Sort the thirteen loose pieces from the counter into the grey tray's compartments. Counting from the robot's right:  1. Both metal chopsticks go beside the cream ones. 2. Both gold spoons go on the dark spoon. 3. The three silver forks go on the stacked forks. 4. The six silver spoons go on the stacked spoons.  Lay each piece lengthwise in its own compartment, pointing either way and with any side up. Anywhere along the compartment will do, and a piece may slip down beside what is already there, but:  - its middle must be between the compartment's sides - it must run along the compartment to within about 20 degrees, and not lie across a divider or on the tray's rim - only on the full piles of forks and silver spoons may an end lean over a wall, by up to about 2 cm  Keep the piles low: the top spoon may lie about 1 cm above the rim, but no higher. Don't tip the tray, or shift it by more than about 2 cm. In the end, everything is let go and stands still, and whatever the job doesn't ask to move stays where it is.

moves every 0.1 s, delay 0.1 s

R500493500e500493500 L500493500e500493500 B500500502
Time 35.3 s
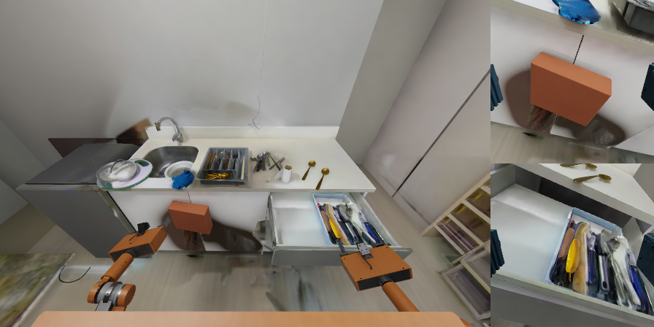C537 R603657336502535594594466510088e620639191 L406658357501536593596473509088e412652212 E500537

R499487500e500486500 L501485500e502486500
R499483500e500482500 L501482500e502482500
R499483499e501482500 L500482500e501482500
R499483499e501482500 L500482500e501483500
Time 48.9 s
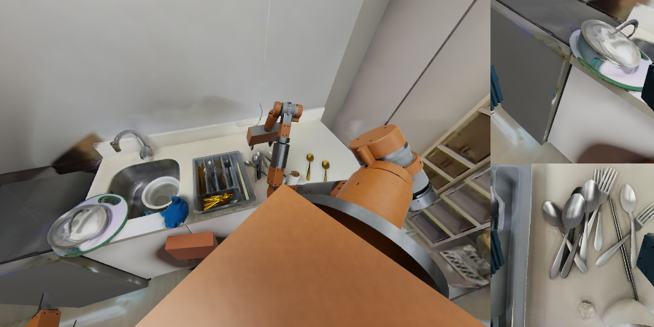C548 R518645412489592538596501526088e528641339 L345658253435536566561473575088e452653155 E455548

R535507513
R522504507
R510502503
R503500501
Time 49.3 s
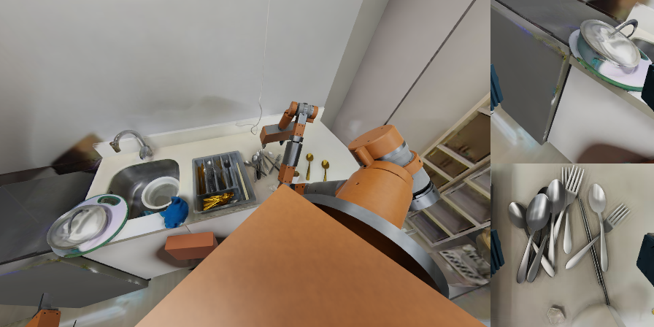C548 R531647417489592539597501526088e537642342 L345658253435536566561473575088e452653155 E455548

hold
hold
R510504501498502500500
R519507501496504500500
R536513502493509500488
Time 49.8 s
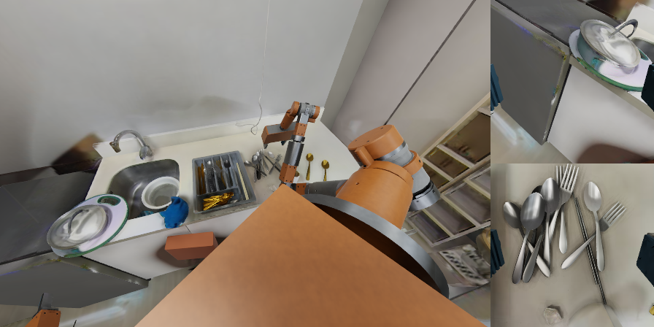C548 R534649417490592537597501524088e539642343 L345658253435536566561473575088e452653155 E455548

R551518504491514500488
R556520504490515501485
R556520504489515501489
R557520504488516500485
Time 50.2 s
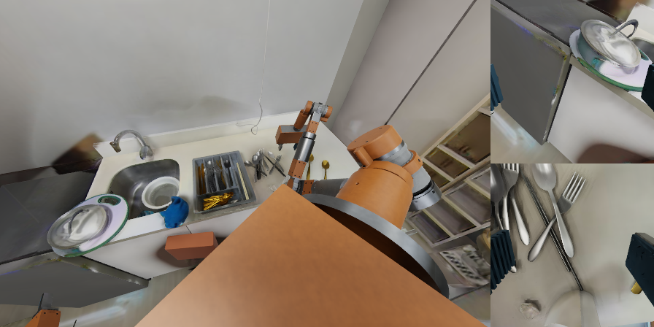C548 R555657419495597525600504504072e548642348 L345658253435536566561473575088e452653155 E455548

R556520504489515500488
R556520504489515500485
R556521503489515500489
R545527503491512500489
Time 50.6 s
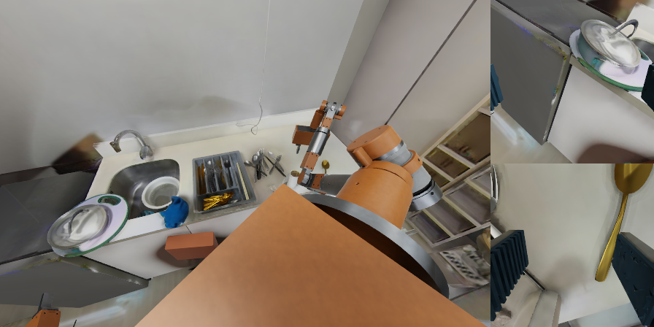C548 R579666420499600508598502481054e560639354 L345658253435536566561473575088e452653155 E455548

R535532502493509500492
R518529500496505501500
R505523499
R501517499
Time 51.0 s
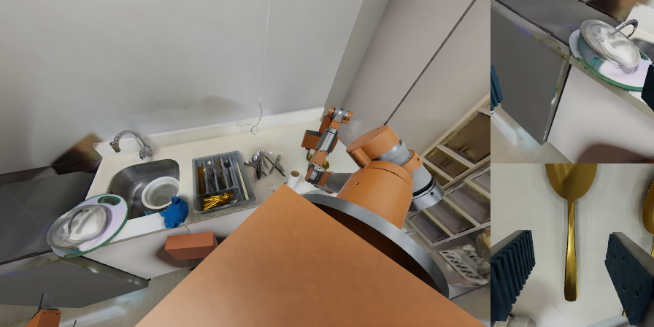C548 R593678421500600500595500469046e567637356 L345658253435536566561473575088e452653155 E455548

R500513499
R500506500
hold
hold
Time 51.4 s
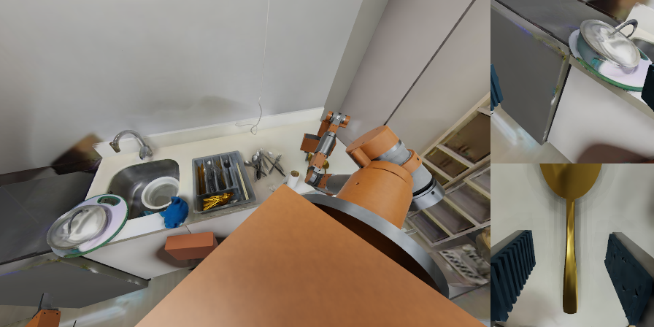C548 R592683421499600500595500469046e566639354 L345658253435536566561473575088e452653155 E455548

hold
R500505502500499500484
R500511503500499500484
R500514502500499500483
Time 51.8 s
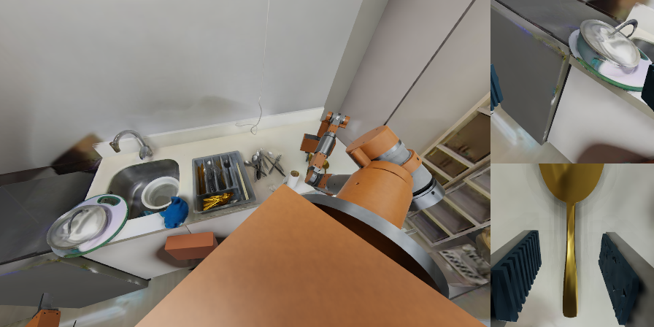C548 R592684422500600500595500470035e567639354 L345658253435536566561473575088e452653155 E455548

R499516501500499500488
R499513500499500500494
R500510500
R500505500
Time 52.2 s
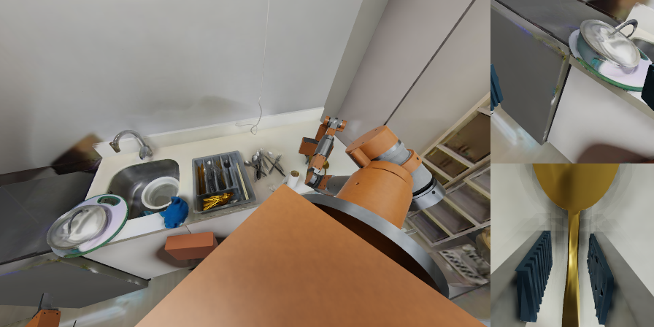C548 R592690422499600500596500471023e566640353 L345658253435536566561473575088e452653155 E455548

hold
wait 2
R500500500
R500502500
R500502500
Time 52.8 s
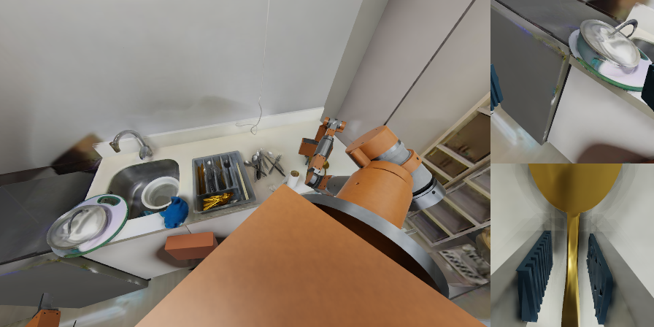C548 R592691422500600499596500470022e566640352 L345658253435536566561473575088e452653155 E455548

R500502500
R500502500
R500502500
R500502500
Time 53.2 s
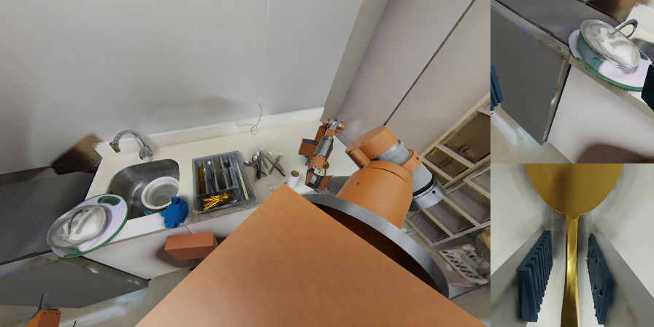C548 R592692422500600499596500470022e566640352 L345658253435536566561473575088e452653155 E455548

R500502500
R500502500
R500502500
R500502500
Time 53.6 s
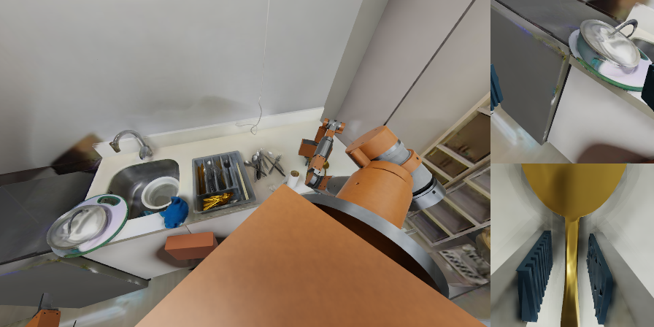C548 R592693422500600499596500470022e566640352 L345658253435536566561473575088e452653155 E455548

R500500500
hold
hold
R500499499
R500498499
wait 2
R500499500500500500478
R500499499500499500478
R500489500500500500488
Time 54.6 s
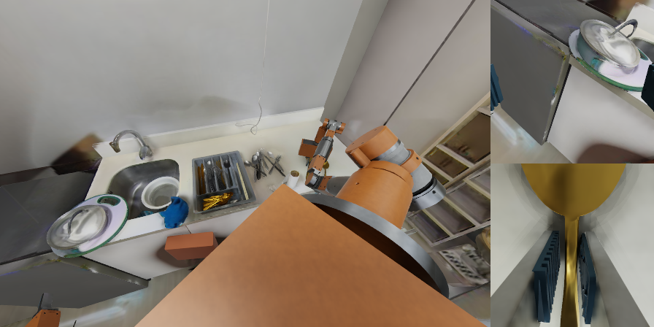C548 R592693422500600499596500470011e567640352 L345658253435536566561473575088e452653155 E455548

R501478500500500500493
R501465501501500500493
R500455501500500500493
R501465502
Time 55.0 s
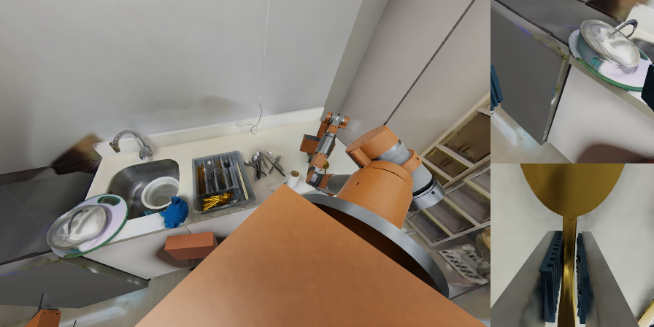C548 R592682421499600499595501470009e568638354 L345658253435536566561473575088e452653155 E455548

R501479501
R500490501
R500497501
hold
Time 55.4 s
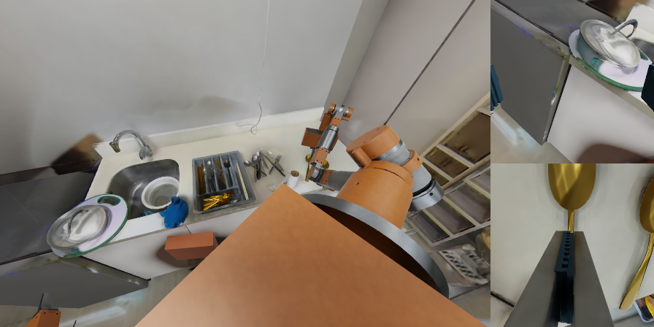C548 R592674422499600499596501470000e569636357 L345658253435536566561473575088e452653155 E455548

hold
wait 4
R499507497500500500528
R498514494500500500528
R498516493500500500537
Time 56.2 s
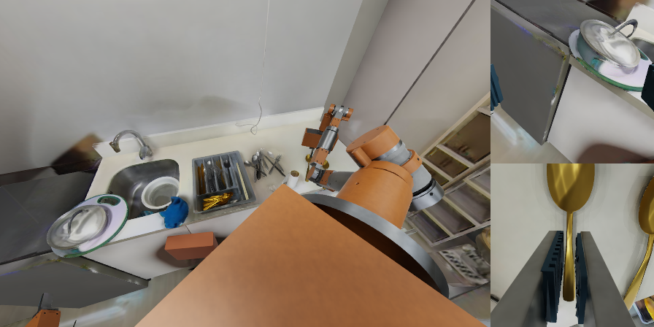C548 R592676421500600499596500471014e569637357 L345658253435536566561473575088e452653155 E455548

R497515495500501500525
R498513497500501500512
R499510499
R500505499
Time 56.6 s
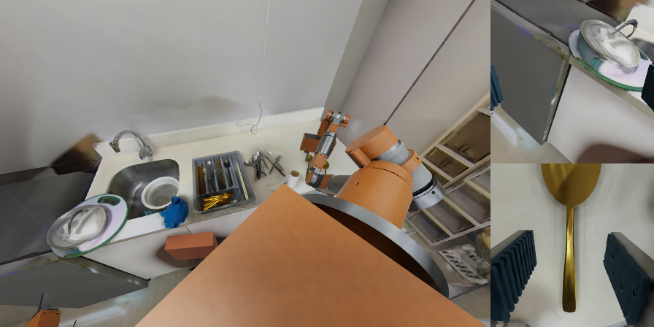C548 R591682420500600500595500470044e567639353 L345658253435536566561473575088e452653155 E455548

hold
hold
hold
R500506501500500500491
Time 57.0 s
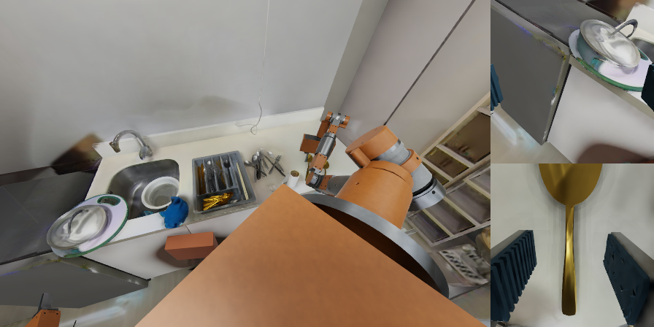C548 R591683419500600499595500470044e567640352 L345658253435536566561473575088e452653155 E455548

R500511501500499500491
R500514500500499500490
R500517500500500500493
R499514500
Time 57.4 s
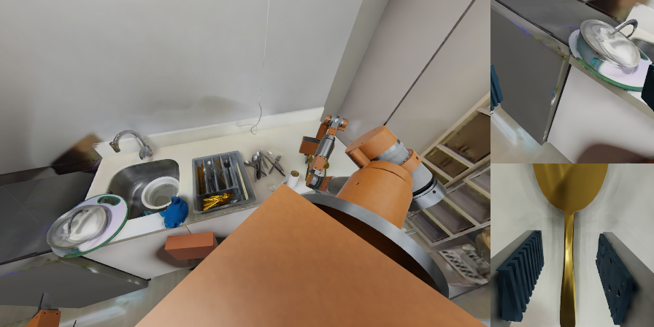C548 R591688420500600500596500471034e567640351 L345658253435536566561473575088e452653155 E455548

R499509499
R500504500
hold
hold
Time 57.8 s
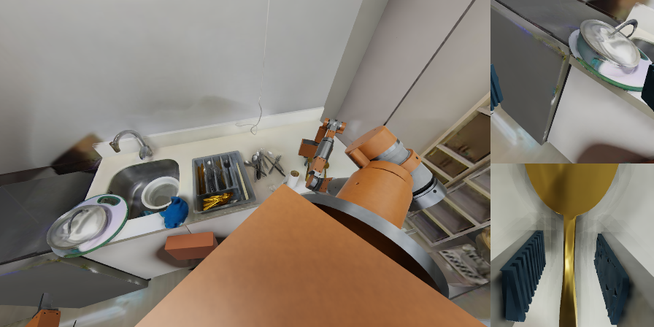C548 R591691420500600500596500471032e567641350 L345658253435536566561473575088e452653155 E455548

hold
R500501499
R500502500
R500503500
R500503500
R500502500
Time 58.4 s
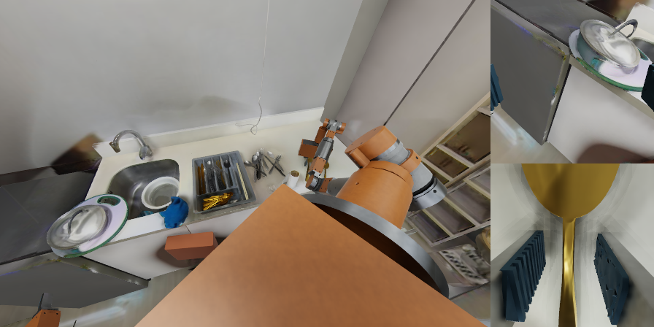C548 R591692420500600500596500471032e567641350 L345658253435536566561473575088e452653155 E455548

R500502500
R500502500
R500502499
R499503499
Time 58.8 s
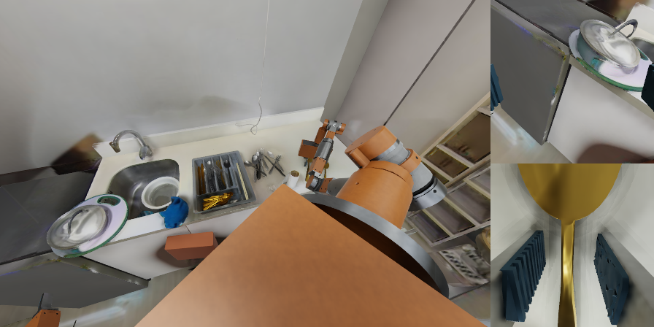C548 R591693420500600500596500471032e567641350 L345658253435536566561473575088e452653155 E455548

R499503500
R500502500
R500500500
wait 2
R500499499
R500498499
hold
R499500500500500500469
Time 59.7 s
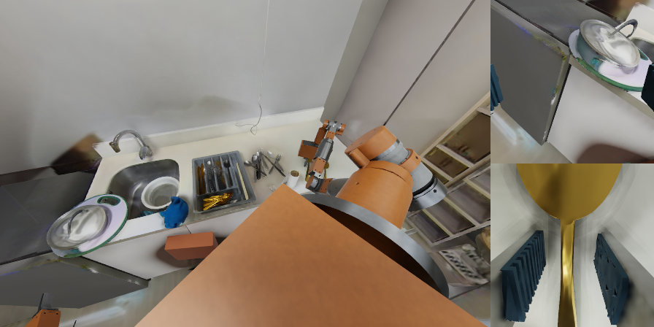C548 R591693420500600500596500470032e567642349 L345658253435536566561473575088e452653155 E455548

R499500500500500500469
R500489500500500500479
R500478500500500500491
R500465501500500500493
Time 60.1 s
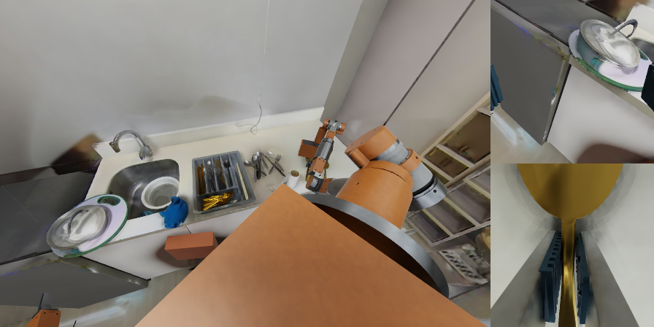C548 R591690419499600499595501470009e567641350 L345658253435536566561473575088e452653155 E455548

R500456501500500500493
R501466502501500500493
R501479502
R500490501
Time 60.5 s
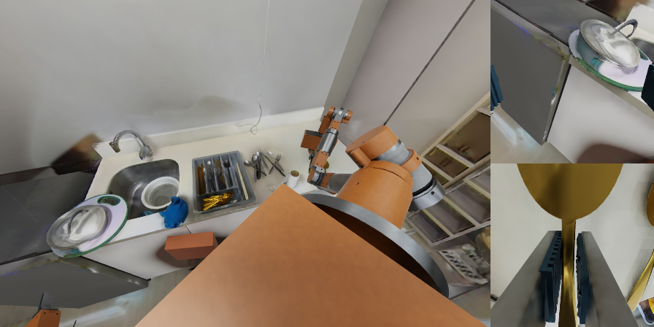C548 R591676420499600500595501470009e569638355 L345658253435536566561473575088e452653155 E455548

R500498501
hold
hold
R500488500500499500493
R499476500
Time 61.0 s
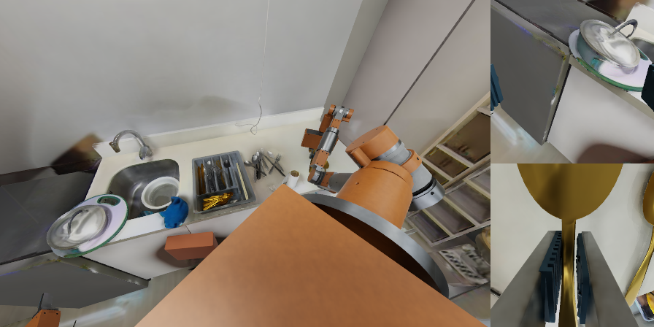C548 R591673419499600499596501471009e569637356 L345658253435536566561473575088e452653155 E455548

R488462500500497499493
R477452498500495499493
R458470498501493500493
R442491497501492500493
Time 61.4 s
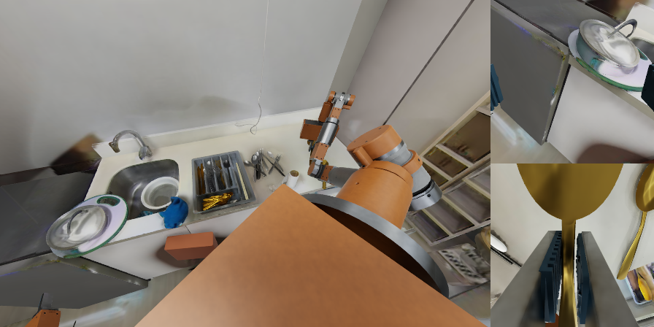C548 R583658419500600499597500476009e568634361 L345658253435536566561473575088e452653155 E455548

R435498495500492500493
R435500494500492500493
R436500494500492500493
R436500494500492500493
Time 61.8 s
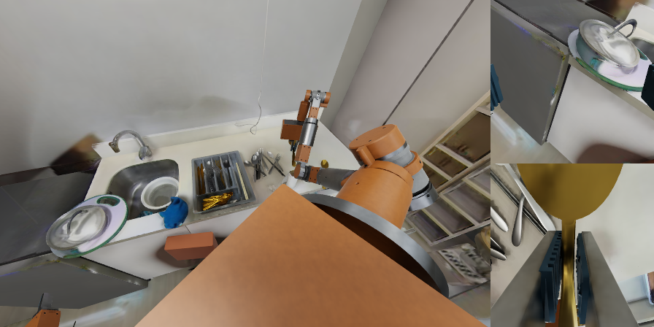C548 R557657417500600500599500488009e553635359 L345658253435536566561473575088e452653155 E455548

R436500494500492500493
R435500494500492501493
R435500494500492501493
R435500493500492500493
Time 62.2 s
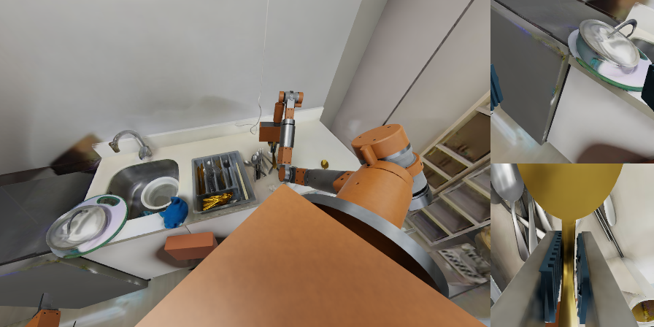C548 R529657414500600499600500499009e537634356 L345658253435536566561473575088e452653155 E455548

R434500493500492500493
R435500493500492500493
R436499493500492500493
R435499493500491500493
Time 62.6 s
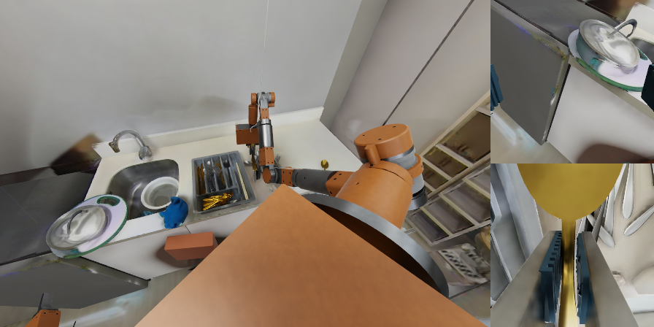C548 R501657411500600500599500511009e521629352 L345658253435536566561473575088e452653155 E455548

R436501493499491500493
R437503493499492500493
R455519495500494500493
R472533496500495501493
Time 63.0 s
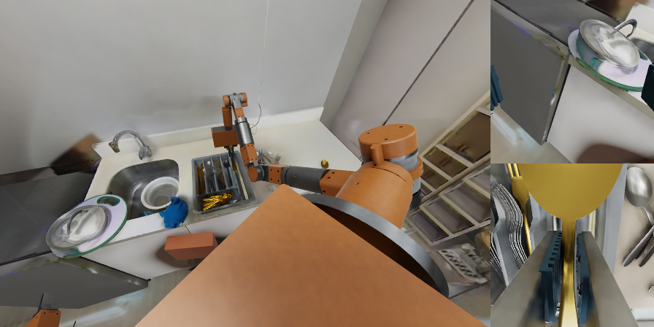C548 R475659409500600500597500523009e508623349 L345658252435536566561473575088e452653155 E455548

R488533497
R498529498
R501521498
R501514498
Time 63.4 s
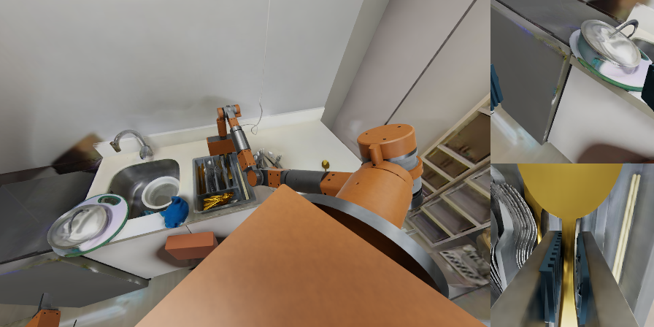C548 R470672408500600500596500526009e508625346 L345658253435536566561473575088e452653155 E455548

R500507500
hold
hold
hold
